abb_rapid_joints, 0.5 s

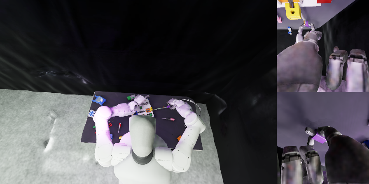R joints 99 -32 -58 54 -77 -16 16, 567 -290 38, 3 3 -100, -96 -28 -3, 18, tips -37 -82 196, -34 -106 195, -18 -75 99, 1 -78 91, 19 -87 80. L joints 91 -23 -33 74 -92 -42 -18, 569 -38 152, 44 -58 -68, 78 -13 62, 49, tips -48 68 199, -48 128 200, -17 75 101, 3 76 93, 21 82 84. Camera -86 36 1324, 53 2 -85, 8 -100 2
T_ROB_R: MoveAbsJ [98.6,-31.5,-58.0,54.0,-77.2,-16.2,16.1], vmax, fine, tool0;
T_ROB_R: g_MoveTo 17.9;
T_ROB_R: Set_thumb [-36.8,-81.9,196.5];
T_ROB_R: Set_index [-34.0,-106.0,195.3];
T_ROB_R: Set_middle [-17.6,-74.7,98.9];
T_ROB_R: Set_ring [1.1,-78.3,90.5];
T_ROB_R: Set_little [19.3,-86.8,80.1];
T_ROB_L: MoveAbsJ [91.0,-23.0,-33.4,73.8,-92.0,-42.2,-17.9], vmax, fine, tool0;
T_ROB_L: g_MoveTo 49.4;
T_ROB_L: Set_thumb [-47.8,68.1,199.3];
T_ROB_L: Set_index [-47.5,127.9,200.5];
T_ROB_L: Set_middle [-16.6,74.8,100.8];
T_ROB_L: Set_ring [2.8,75.5,92.7];
T_ROB_L: Set_little [20.6,82.5,84.1];

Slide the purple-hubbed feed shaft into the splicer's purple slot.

T_ROB_R: MoveAbsJ [100.9,-30.9,-58.4,60.2,-77.9,-15.8,10.8], vmax, fine, tool0;
T_ROB_R: g_MoveTo 9.4;
T_ROB_R: Set_thumb [-37.1,-81.1,196.9];
T_ROB_R: Set_index [-34.0,-106.0,195.4];
T_ROB_L: g_MoveTo 50.3;
T_ROB_L: Set_thumb [-47.7,68.4,199.3];
